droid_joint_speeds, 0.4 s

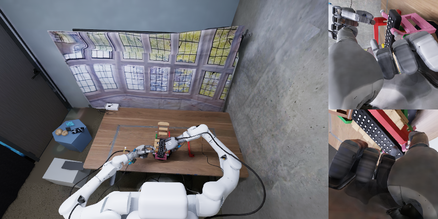R joints 1 -51 -56 -100 -34 72 27, 408 -44 200, 23 3 -97, 0 -100 -3, 34, tips -54 -147 233, -51 -188 232, -23 -147 130, -4 -151 127, 16 -156 123. L joints 81 66 2 -123 -63 10 -12, 390 85 227, -24 -97 0, 69 -17 -70, 35, tips -70 144 224, -69 187 224, -30 149 127, -9 149 125, 11 154 120. Camera -87 5 1293, 65 0 -76, 2 -100 1

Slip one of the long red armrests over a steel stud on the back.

[0.08, -0.05, -0.15, -0.02, -0.19, -0.08, -0.26, 0.62, 0.000, 0.000, 0.000, 0.000, 0.000, 0.000, 0.000, 0.000, 0.000, 0.000, 0.000, 0.000, 0.000, 0.000, 0.000, 0.00, 0.00, 0.00, 0.00, 0.00, 0.00, 0.00, 0.61, 0.000, 0.000, 0.000, 0.000, 0.000, 0.000, 0.000, 0.000, 0.000, 0.000, 0.000, 0.000, 0.000, 0.000, 0.000]
